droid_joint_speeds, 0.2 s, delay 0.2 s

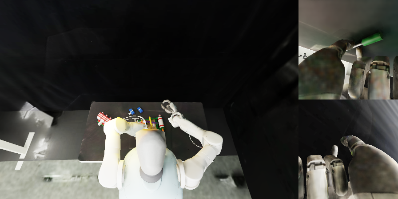R joints 76 -48 -8 87 -36 -38 2, 595 -124 215, 50 83 -25, -83 54 12, 17, tips -35 -83 199, -31 -105 199, -18 -76 102, 2 -77 94, 20 -85 82. L joints 97 -5 -55 83 -121 -33 30, 250 -24 6, -13 2 -99, -35 -94 3, 11, tips -42 90 191, -42 108 192, -20 77 100, 0 79 94, 18 86 83. Camera -91 25 1366, 54 -2 -84, -2 -100 1

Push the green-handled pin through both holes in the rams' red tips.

[-0.30, 0.02, 0.32, 0.06, 0.63, 0.20, 0.19, 0.73, -0.009, 0.020, 0.010, -0.004, -0.011, 0.005, 0.000, 0.000, 0.000, 0.000, 0.000, 0.000, 0.000, 0.000, 0.000, 0.00, 0.00, 0.00, 0.00, 0.00, 0.00, 0.00, 1.00, 0.012, 0.020, -0.013, 0.009, -0.025, -0.015, 0.000, 0.000, 0.000, 0.000, 0.000, 0.000, 0.000, 0.000, 0.000]
